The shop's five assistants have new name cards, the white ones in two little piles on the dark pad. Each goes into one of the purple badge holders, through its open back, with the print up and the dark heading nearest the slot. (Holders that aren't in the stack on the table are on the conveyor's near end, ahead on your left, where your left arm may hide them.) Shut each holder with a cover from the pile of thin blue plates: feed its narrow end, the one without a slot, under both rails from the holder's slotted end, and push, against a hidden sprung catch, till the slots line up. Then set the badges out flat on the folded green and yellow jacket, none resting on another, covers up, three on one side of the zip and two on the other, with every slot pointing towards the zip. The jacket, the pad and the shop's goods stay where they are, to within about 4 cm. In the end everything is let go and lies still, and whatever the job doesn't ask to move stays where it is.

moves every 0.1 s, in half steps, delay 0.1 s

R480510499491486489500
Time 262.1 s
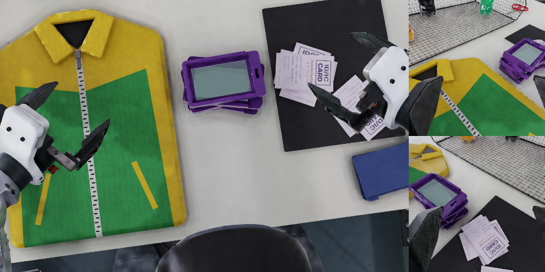C580 R538711311430538561565500576083e575695239 L460712297557533575581490442082e441698217

R462518499481470475500
R436536495470450453500
R420552491464438438500
R413566486466432425500
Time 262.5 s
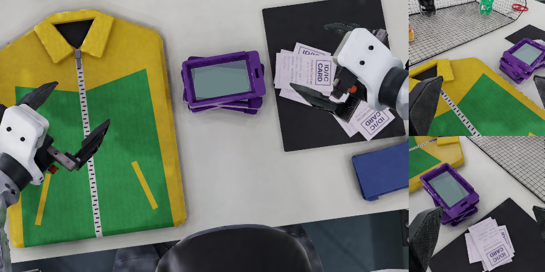C580 R529712312426554540546497589083e575690251 L460712297557533575581490442082e441698217

R418574480471432419500
R430576480481438419500
R438574483489442422500
R459558490497456435500
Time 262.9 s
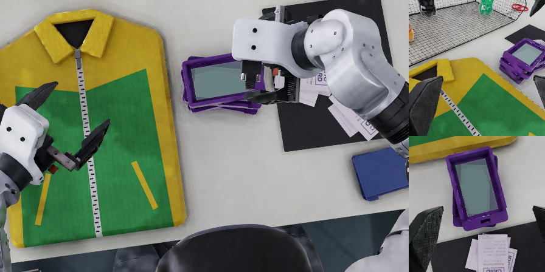C580 R510720310449586504502497600083e563681274 L460712297557533575581490442082e441698217

R476540499503468450500
R495522505504484472500
R501506508504494486500
R503496510
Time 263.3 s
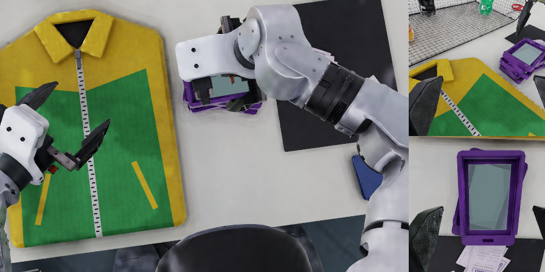C580 R506727308473596495482500598083e550678281 L460712297557533575581490442082e441698217

R497492510
R497490510
R497490510
R497492508
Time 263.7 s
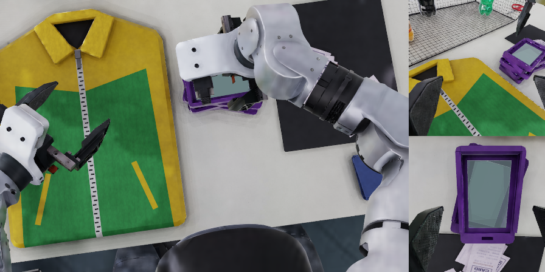C580 R506727308474596496482500598083e549678281 L460712297557533575581490442082e441698217

R499496504
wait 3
R498508502500500502500
R498516502
R498518502497500504500
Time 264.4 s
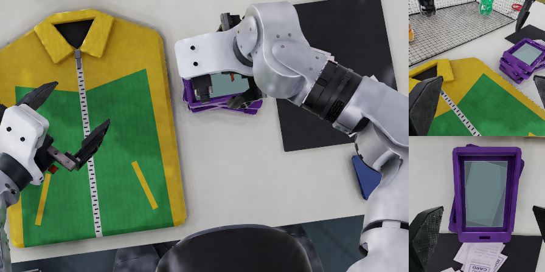C580 R506727309474597496482499598083e549677281 L460712297557533575581490442082e441698217

R500518500
R500518500
R498518498
R498518498
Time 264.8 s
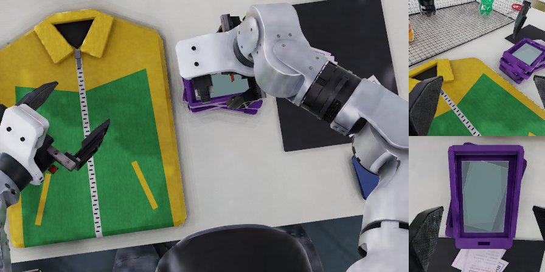C580 R506730309473596496482500598083e549679280 L460712297557533575581490442082e441698217

R500518498
R500514498498498500469
R500508498498498500469
R503506496498500500482
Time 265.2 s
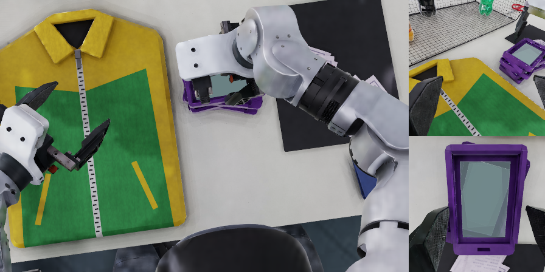C580 R505732309473596495482500598068e548680280 L460712297557533575581490442082e441698217

R503506496498500500486
R503506496500500500486
R503506496500500500486
R501504496
R501504496
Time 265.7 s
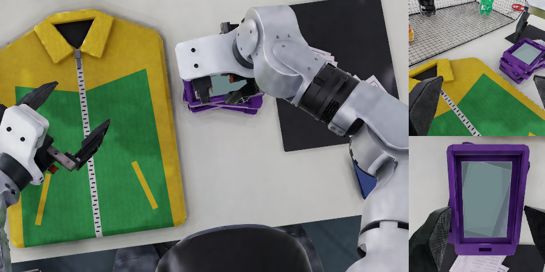C580 R505732309472596496482499598067e548680280 L460712297557533575581490442082e441698217

R502504498
R502504498
R500504498
R502504498
R502504498
R502504498
R501488496
R502472498
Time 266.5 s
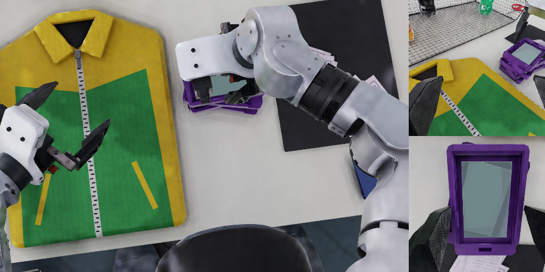C580 R505732309472596496482499598067e549680280 L460712297557533575581490442082e441698217

R504476472
R505484450500502500490
R507494410
R508496386500504500490
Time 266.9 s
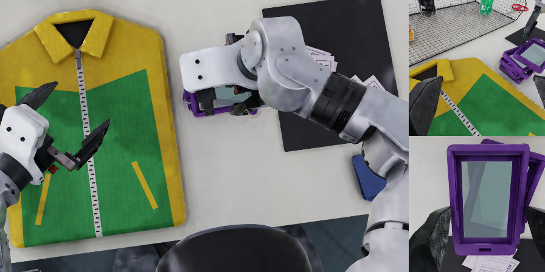C580 R507730303474596495483501599067e552680279 L460712297557533575581490442082e441698217

R507498392
R504500412504504503490
R507514432
R508526441
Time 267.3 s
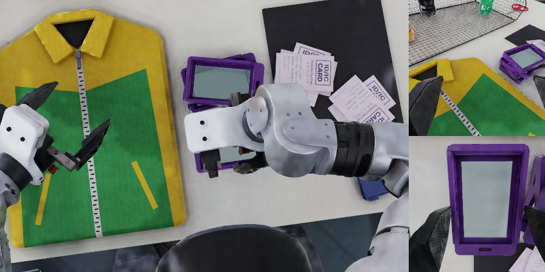C580 R509732284474596494485502599067e558686274 L460712297557533575581490442082e441698217

R507542449504502499490
R503552452
R502546472
R500536488
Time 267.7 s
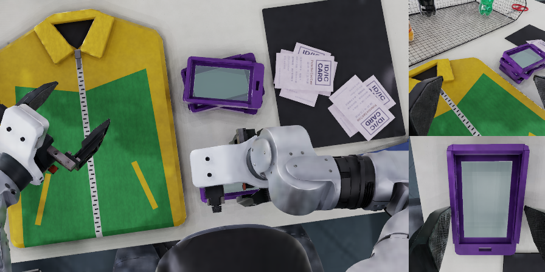C580 R510739275474597496487501599067e559692268 L460712297557533575581490442082e441698217

R498524498
R497518495
R497508495
R497504495
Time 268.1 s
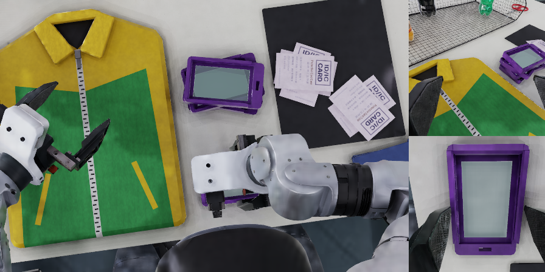C580 R511744275474597497487500599067e559694265 L460712297557533575581490442082e441698217

R499502496
R499502496
R499502496
R499502496
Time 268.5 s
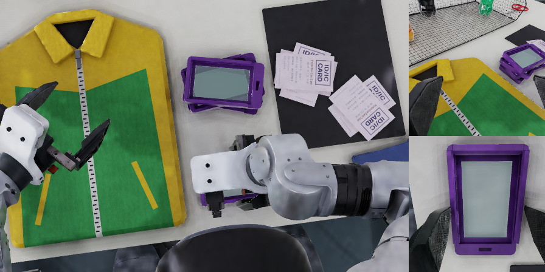C580 R510744275474597497487500599067e559694265 L460712297557533575581490442082e441698217

R499500496
R499500496
R501500496
hold
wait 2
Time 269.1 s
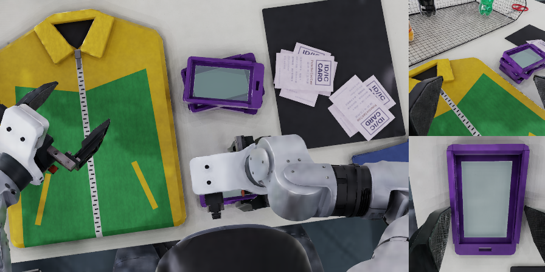C580 R510744274474596497486499599067e559695265 L460712297557533575581490442082e441698217

hold
R500500500498500500514
R500500500498500500514
R500500500500500500510
hold
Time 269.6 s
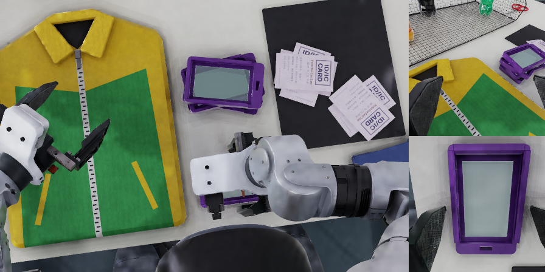C580 R510744274474597496486500599078e559695265 L460712297557533575581490442082e441698217

hold
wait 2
R500486500
R500472500
R511460520500502500500
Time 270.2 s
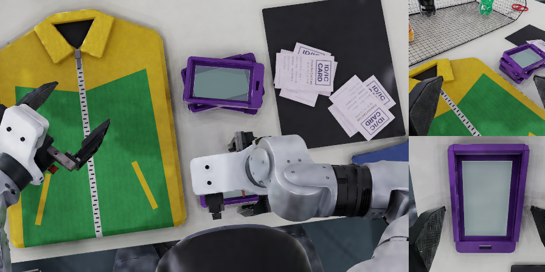C580 R510743274474597497486500599079e560694266 L460712297557533575581490442082e441698217

R525458540500506502500
R534456557500510502500
R532454563499508504500
R533464569500508502495
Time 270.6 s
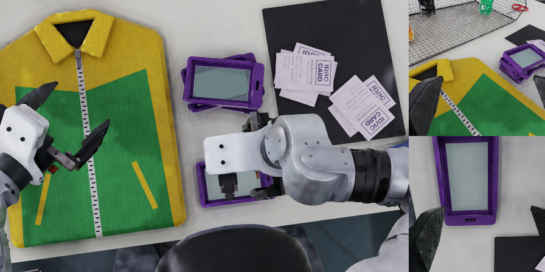C580 R515736281475597498490500599079e563688268 L460712297557533575581490442082e441698217

R535474569500508502495
R545486583501512504494
R555490601501514504500
R554494603503514505500
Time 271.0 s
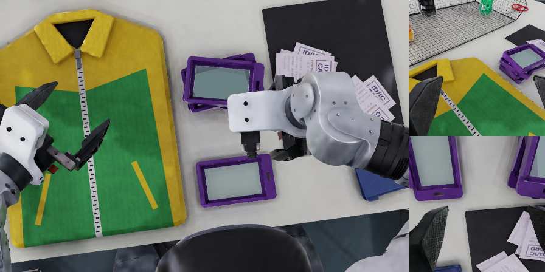C580 R523732293475597498495500600073e567683270 L460712297557533575581490442082e441698217

R551498596502512502500
R544510579502512502500
R537520568502510502500
R527530550502508502500
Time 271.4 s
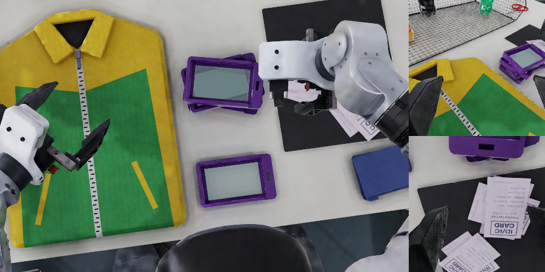C580 R532734308474596500502501600072e567680272 L460712297557533575581490442082e441698217

R526532546504506501500
R518520531
R509506519
R505496511
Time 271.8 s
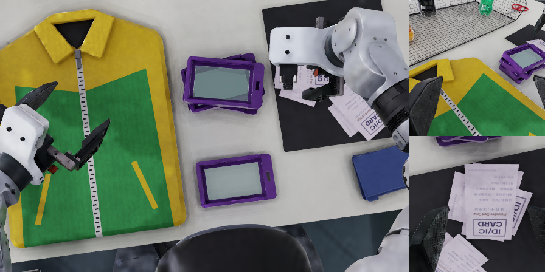C580 R535740313473596500505501600072e563682273 L460712297557533575581490442082e441698217

R499494510
R499492508
R501492508
R501494506
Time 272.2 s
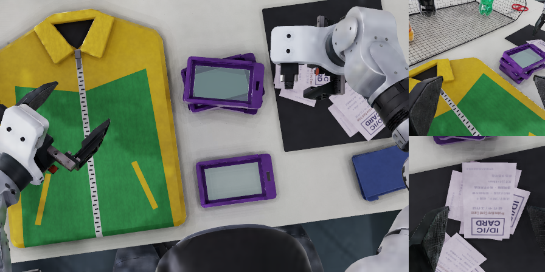C580 R535740314473596501505501600072e563682273 L460712297557533575581490442082e441698217

R501496506
R501496504
R501498504
hold
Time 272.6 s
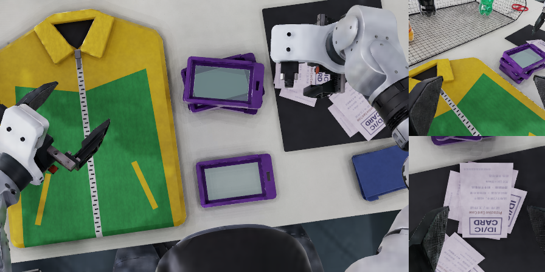C580 R535739314473596502505500600072e563682273 L460712297557533575581490442082e441698217

hold
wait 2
R500506498
R500512498
R500514498
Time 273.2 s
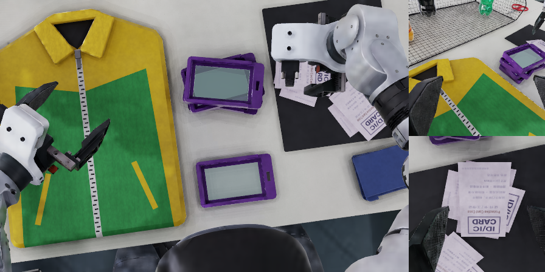C580 R535739315473596502505499600072e563682273 L460712297557533575581490442082e441698217

R499518496
R501520496
R501520496
R503518494
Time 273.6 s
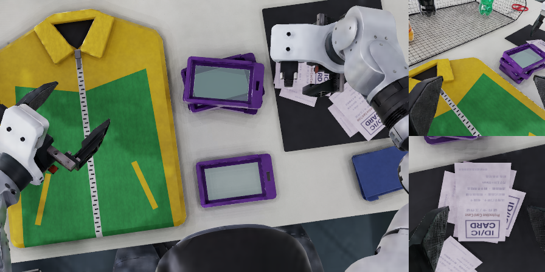C580 R535741315473596503505499600072e562683273 L460712297557533575581490442082e441698217

R501516494
R501516494
R499516492
R501516492
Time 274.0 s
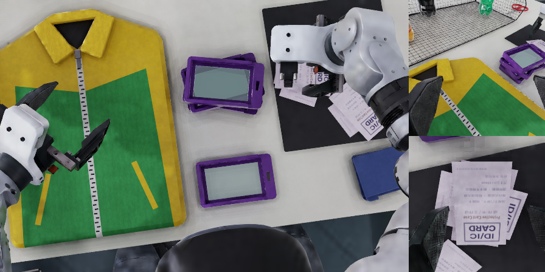C580 R535743315473596503506499600072e561683273 L460712297557533575581490442082e441698217

R501518492
R501518494
R501518492
R500500500500500500500
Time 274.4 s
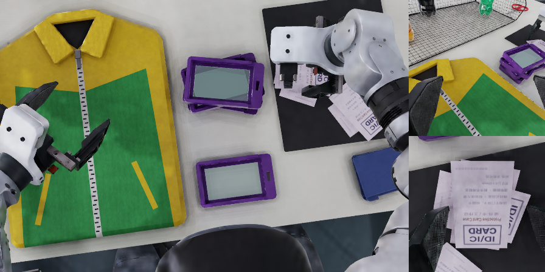C580 R535744315472596503505499600072e561684273 L460712297557533575581490442082e441698217

hold
hold
hold
R500506498
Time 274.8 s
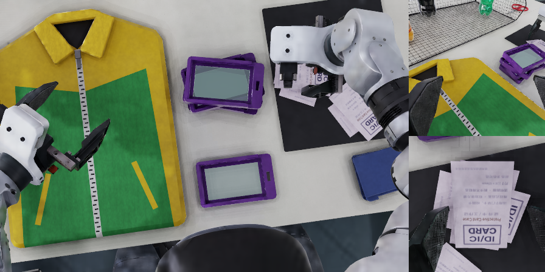C580 R535744316472596503505499600072e561684273 L460712297557533575581490442082e441698217

R500508498
R500508498498500500469
R501508496498500500469
R502508498500500500482
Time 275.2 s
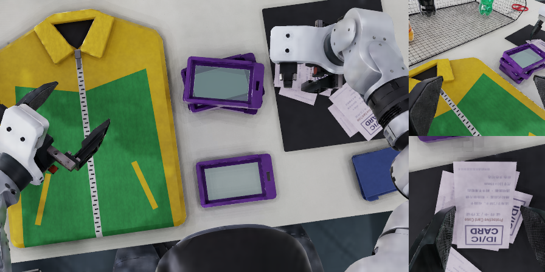C580 R535744316472596502505499600056e561684274 L460712297557533575581490442082e441698217

R503506496500500500489
R503506496500500498489
R503506496500502498489
R503506496
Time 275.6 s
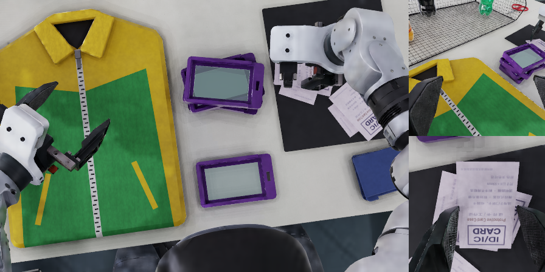C580 R535744316472596503505499600053e561684274 L460712297557533575581490442082e441698217

R503506496
R503506496
R503506496
R503506496
R503506496
R503506496
R503506496
R503494496
R503482496
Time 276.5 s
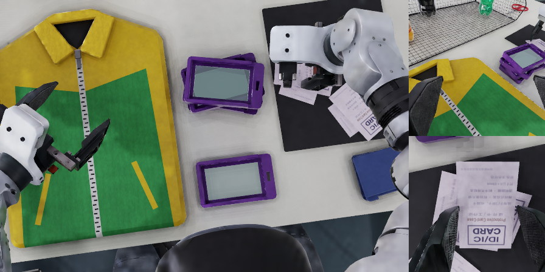C580 R535744316472596503505498600053e561684273 L460712297557533575581490442082e441698217

R494462485498498500490
R484446473496496501490
R469442459498494502490
R461448448495492503490
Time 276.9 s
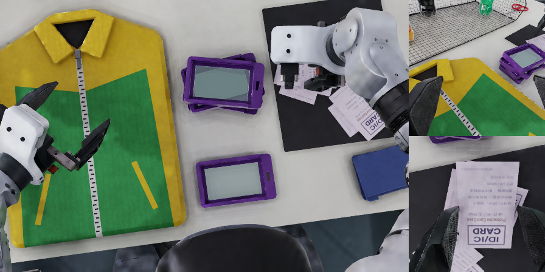C580 R535738314474596504504497600053e564682272 L460712297557533575581490442082e441698217

R451464431495490503490
R447478420495490503490
R437488402498488502490
R432490394498486500490
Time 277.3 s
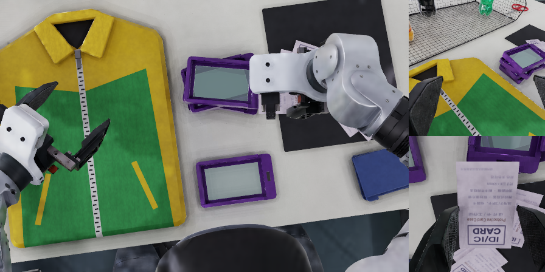C580 R527732301473596500499500600053e567682270 L460712297557533575581490442082e441698217

R437500402498486500490
R451506418498488500490
R463520430498492500490
R465530433498492500490
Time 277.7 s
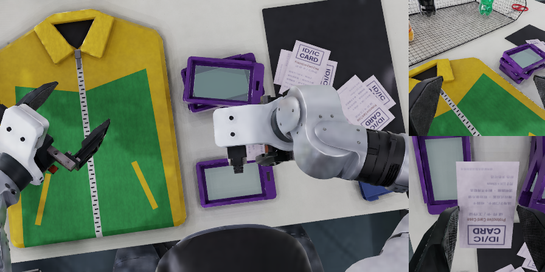C580 R516733285472596497491501600053e564686270 L460712297557533575581490442082e441698217

R464544436498492498490
R466552441498490498490
R479542461498494498490
R495526481
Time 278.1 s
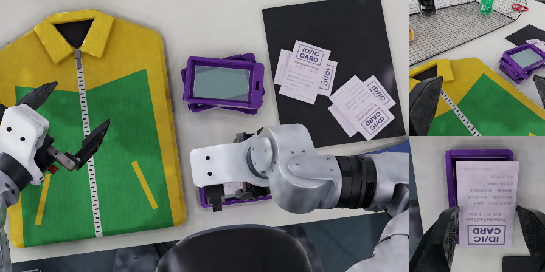C580 R510740275473596495486502599053e559692267 L460712297557533575581490442082e441698217

R501512494
R497504494
R497502492
R497502492
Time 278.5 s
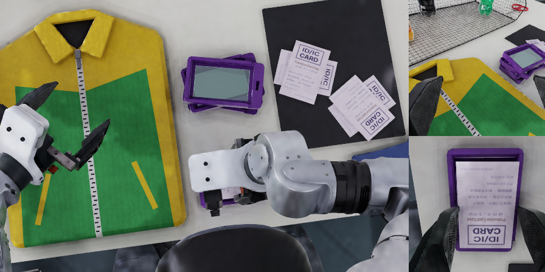C580 R510742274474596495487501599053e559694266 L460712297557533575581490442082e441698217

R497502492
R497500494
R497500495
hold
hold
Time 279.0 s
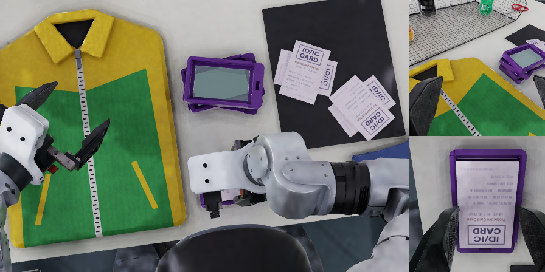C580 R509742274474596495486501599053e559694266 L460712297557533575581490442082e441698217

hold
hold
R500500500500500500516
R500500500500500500516
R500500500500498500511
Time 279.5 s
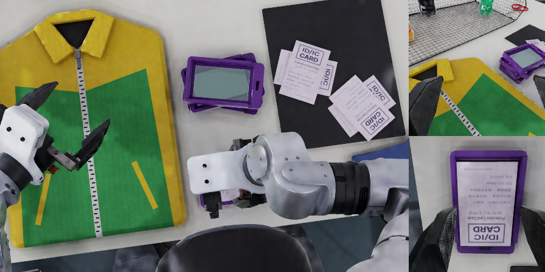C580 R509742274474596495486502599061e559694266 L460712297557533575581490442082e441698217

hold
hold
hold
hold
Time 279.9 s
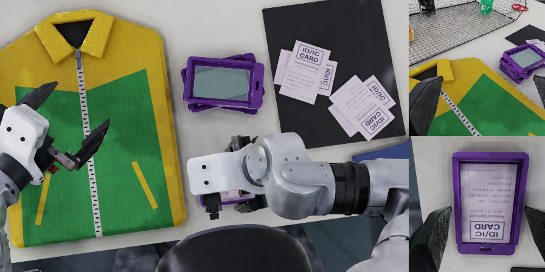C580 R509742273473596494485502599067e559694266 L460712297557533575581490442082e441698217

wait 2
R502490500
R502482500
R526482502500500502500 L522512487491514509500
R550490503499498506500 L544524474481526520500
R583492510499494510500 L579544455468546538500
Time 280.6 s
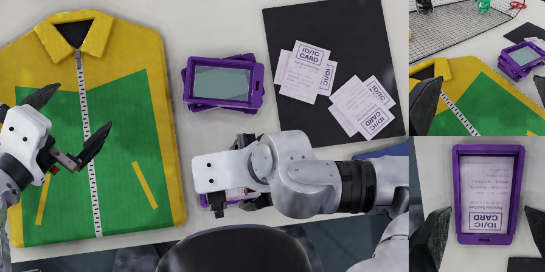C580 R513741274474597495485501599067e562692265 L462713296559537571579490439082e440697218

R598488510498488514500 L601556441461558549500
R607484515499486518500 L610568433460562557500
R602484518499484520500 L609574426463562561500
R602482524501486520500 L606578422469560566500
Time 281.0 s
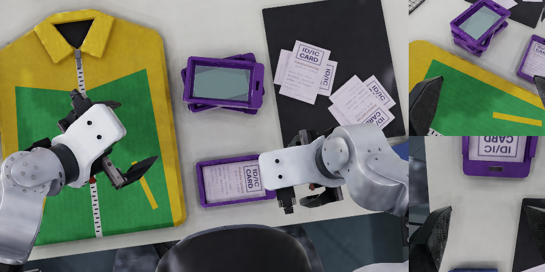C580 R534741275471595491481503598067e579681255 L480720288565566539555496416082e436693229

R607482527501488520500 L600580421474560569500
R606484525501490518500 L581580425479552562500
R606486525502490516500 L558576435486542557500
R586488518501494510500 L521562465493522537500
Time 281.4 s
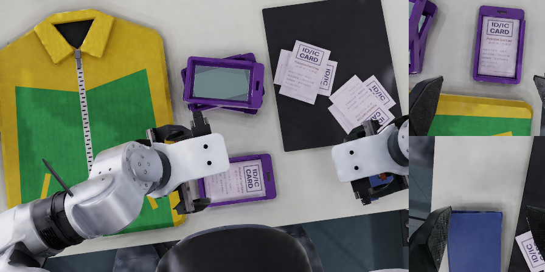C580 R553739278463592487473502596067e585672248 L500731276545589508521499402082e444693250

R571492514501496506500 L500546488497508522500
R537494507 L488526502501498510500
R517496506 L497510508
R508496503 L501500506
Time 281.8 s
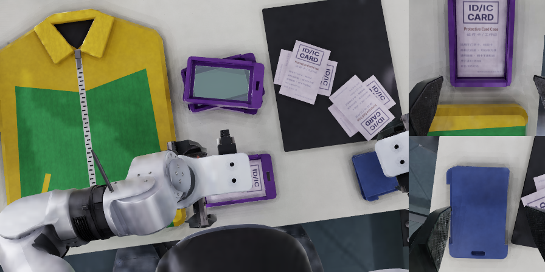C580 R564738280461591485468502595067e585672249 L501738272534594502515497401082e450694255

R505496505 L503500508
R505496505 L503498508
R505496505 L501498506
R504496503 L501498506
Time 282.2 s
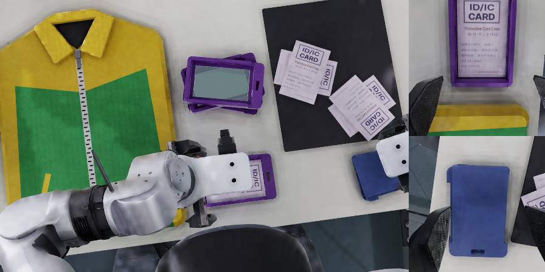C580 R564738280460591486468501595067e585672249 L501739272534594503515498401082e450694255

L501498504
hold
hold
hold
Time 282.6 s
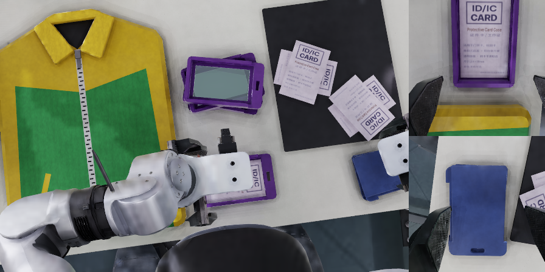C580 R564738280460591486470501595067e585672248 L501738273533594504515499401082e450694255

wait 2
R506508497
R511512495
R513516494498502500500
R509514491
R505516491
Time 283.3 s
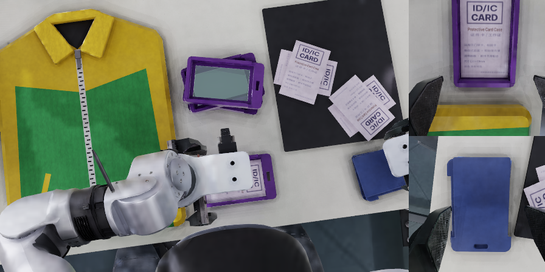C580 R566739280460591487471501596067e585673248 L501738273533594504515499401082e450694255

R503518492
R501520494
R501520496
R498512498
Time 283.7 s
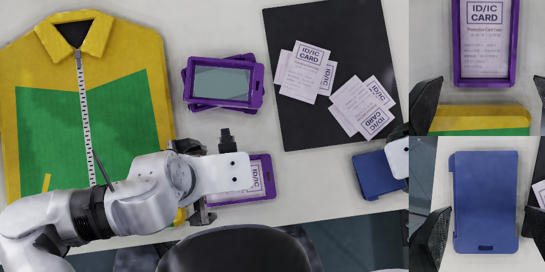C580 R567741279460591486471502596067e584675248 L501738273533594504515499401082e450694255

R499508496
R498504498
R498504498
R499504496
R496504497
R496502497
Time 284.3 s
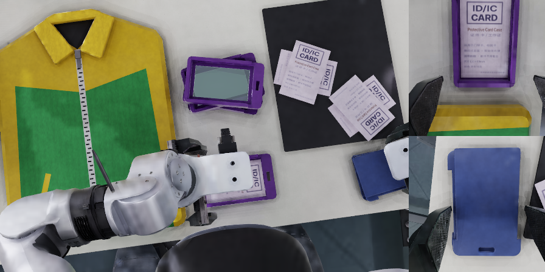C580 R567742279460591486471502596067e584676249 L501738273533594504515499401082e450694255

hold
hold
hold
hold
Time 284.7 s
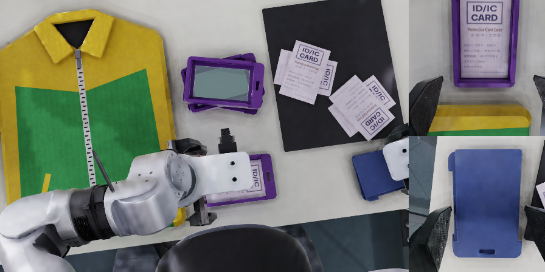C580 R567743279460591486471502596067e584676249 L501738273533594504515499401082e450694255

R500500500500500500480
R500500500500500500480
R500500500500500500489
R500500500500500500489
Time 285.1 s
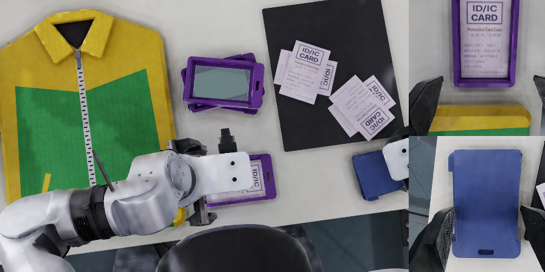C580 R567743279460591486471502596060e584676249 L501738273533594504515499401082e450694255

R500500500500500500489
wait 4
R500488500 L492510503
R500476500 L485520504502500500500
R474480500502504502490 L487528504
R447490503502508502490 L490528503
R409500501502514502490 L494524501
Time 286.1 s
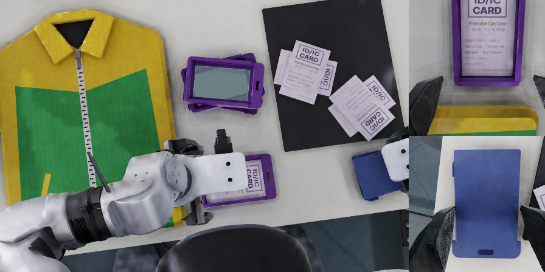C580 R565741278460591486471502596060e585674248 L500741273534594505514500401082e449694253

R387502500500518500490 L494522501
R381504496500518498490 L496514501
R386504494498518500490 L496508499
R422506495498512498490 L496504497500500500469
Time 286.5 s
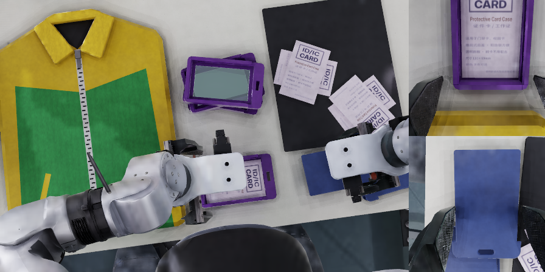C580 R545741278458590490481502598060e584676248 L500744274534594505514500401082e449695252

R452510495498508498490 L496504497500500500469
R480508497 L498502500500500500482
R490502499 L498502500500500500486
R496498501 L496502499500498500486
